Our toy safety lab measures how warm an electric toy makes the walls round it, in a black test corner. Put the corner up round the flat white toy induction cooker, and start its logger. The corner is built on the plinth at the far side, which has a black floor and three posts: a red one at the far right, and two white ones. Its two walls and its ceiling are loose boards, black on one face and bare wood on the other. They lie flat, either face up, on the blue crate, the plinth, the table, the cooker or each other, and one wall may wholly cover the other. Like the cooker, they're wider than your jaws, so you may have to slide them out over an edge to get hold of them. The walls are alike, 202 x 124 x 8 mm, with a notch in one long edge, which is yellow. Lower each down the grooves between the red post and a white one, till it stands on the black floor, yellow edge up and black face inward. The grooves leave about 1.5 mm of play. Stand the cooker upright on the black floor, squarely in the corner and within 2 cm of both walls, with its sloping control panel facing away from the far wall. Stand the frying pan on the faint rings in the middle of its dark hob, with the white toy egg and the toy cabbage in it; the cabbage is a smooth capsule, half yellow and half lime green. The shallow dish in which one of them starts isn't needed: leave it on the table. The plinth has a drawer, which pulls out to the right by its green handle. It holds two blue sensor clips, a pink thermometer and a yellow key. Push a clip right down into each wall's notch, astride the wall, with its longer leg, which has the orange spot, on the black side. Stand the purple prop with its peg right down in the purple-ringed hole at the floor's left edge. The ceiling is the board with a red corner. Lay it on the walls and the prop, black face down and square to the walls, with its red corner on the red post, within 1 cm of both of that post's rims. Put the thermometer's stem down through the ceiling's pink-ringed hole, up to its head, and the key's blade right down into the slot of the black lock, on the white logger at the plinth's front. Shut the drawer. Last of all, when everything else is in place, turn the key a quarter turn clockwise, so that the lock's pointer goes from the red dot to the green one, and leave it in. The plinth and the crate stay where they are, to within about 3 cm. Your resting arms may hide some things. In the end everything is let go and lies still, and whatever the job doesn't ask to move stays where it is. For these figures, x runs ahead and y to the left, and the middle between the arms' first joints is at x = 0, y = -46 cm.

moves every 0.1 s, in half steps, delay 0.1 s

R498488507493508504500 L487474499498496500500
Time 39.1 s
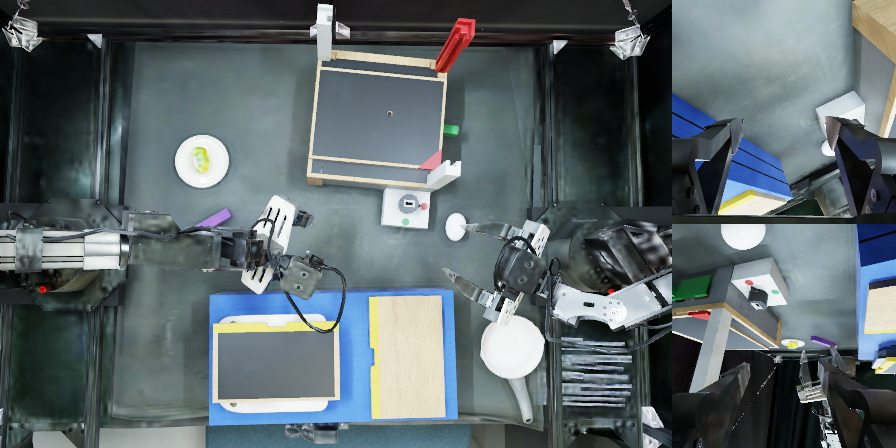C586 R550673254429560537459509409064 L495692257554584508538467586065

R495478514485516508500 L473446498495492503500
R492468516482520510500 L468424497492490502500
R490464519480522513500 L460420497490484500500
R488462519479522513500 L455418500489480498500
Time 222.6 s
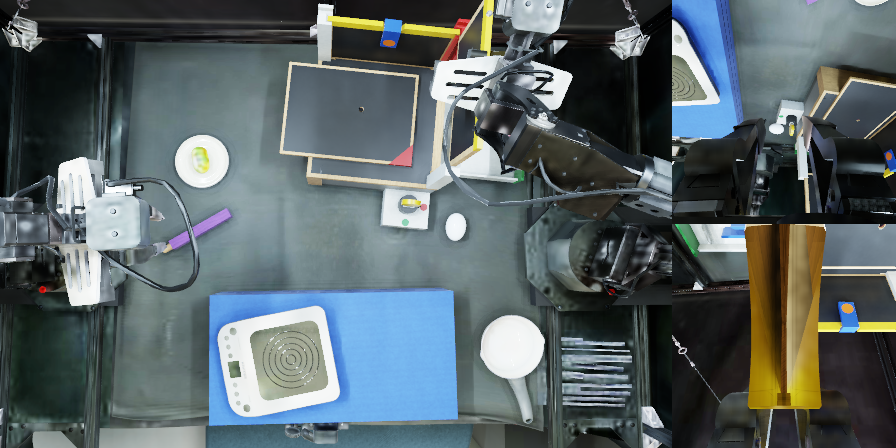C586 R553644318506569572400499509008 L452643258550587506489500599028

hold
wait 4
R500508500
R500518502
R500528502
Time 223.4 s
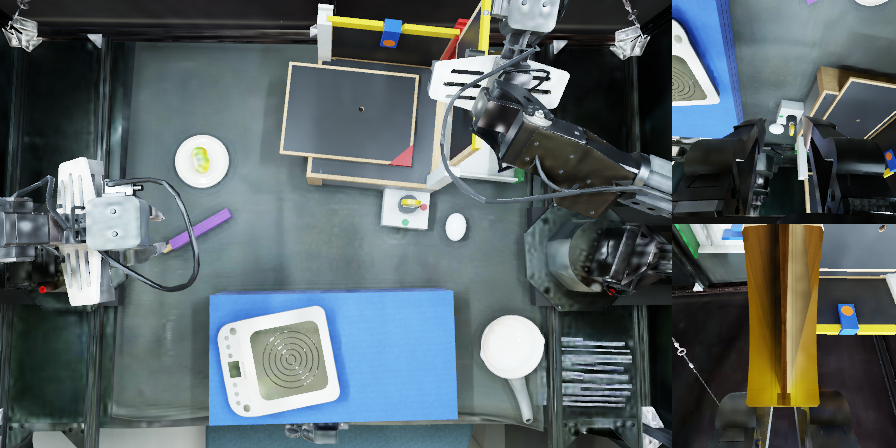C586 R553644319506570572400499509008 L452643258550587506489500599028

R500534502
R500552502
R500570502
R500580502
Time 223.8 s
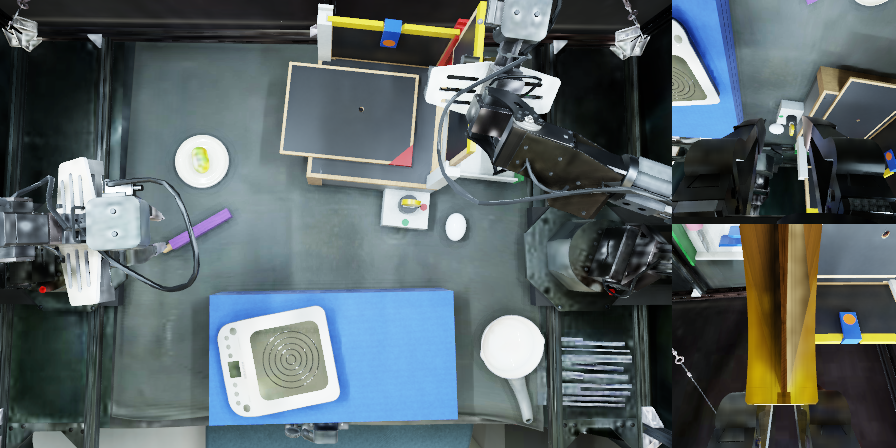C586 R553650319506570572400499509008 L452643258550587506489500599028

R500578500
R500554500
R500546500
R500542500
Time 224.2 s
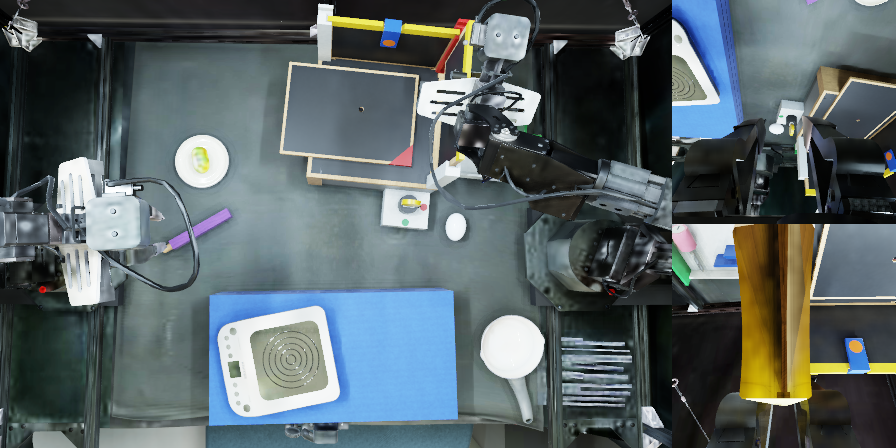C586 R553661319506570571401499510008 L452643258550587506489500599028

R500540500
R500534500
R500528500
R502522500
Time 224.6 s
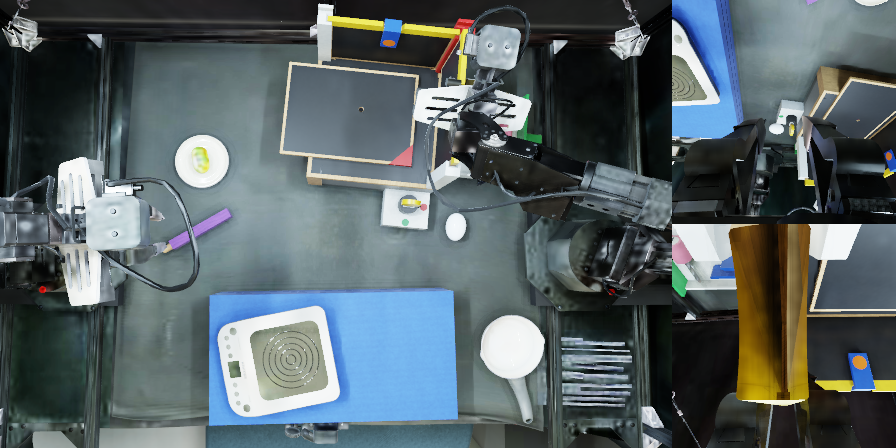C586 R553667319506570571401499510008 L452643258550587506489500599028

R502518500
R502518500
R502518500
R502516500
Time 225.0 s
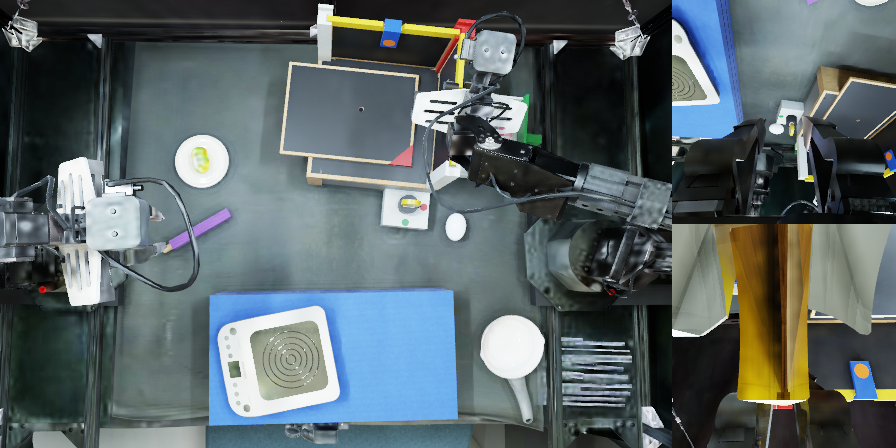C586 R553670319506570571401499510008 L452643258550587506489500599028

R500516500
R502512500
R502510500
R502510501
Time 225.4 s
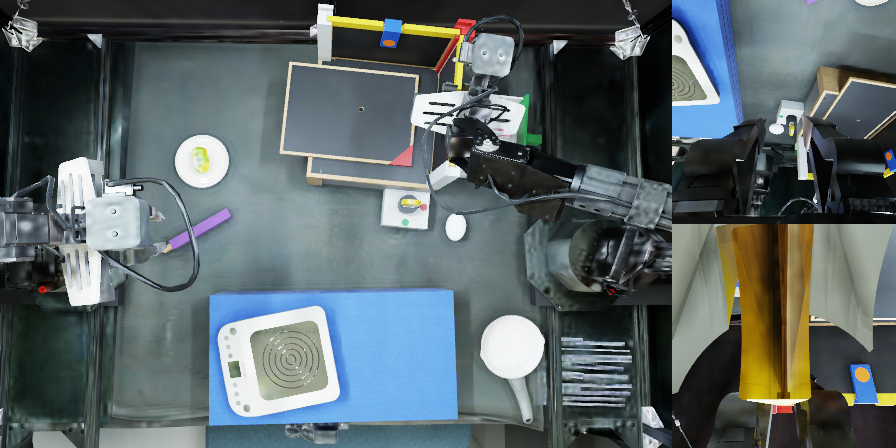C586 R553671319506570571401499510008 L452643258550587506489500599028

R502512500
R502510500
R502510500
R502510500
R500510500
R502510500
R502510501
R502510500
R500510500
R500510500
R502510501
R502510500500498498523
R502510500500498498523
R502508501500498498518
R507504502
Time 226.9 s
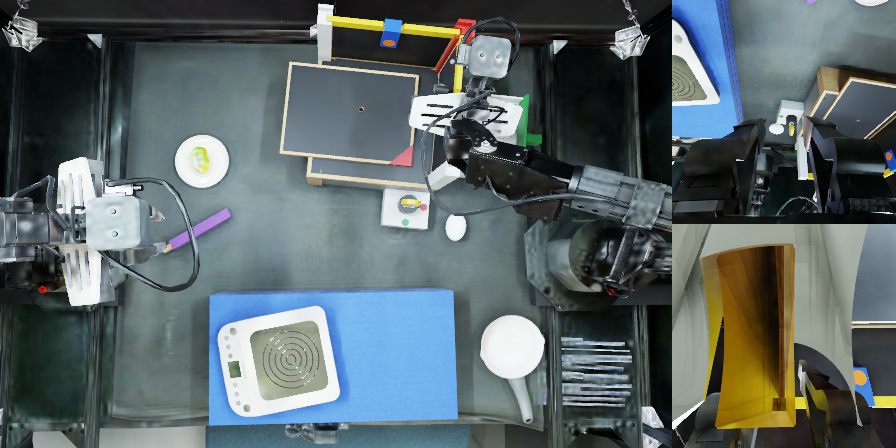C586 R552672318505570571400498509028 L452643258550587506489500599028

R507500504
R507500504
R505500505
R504452489
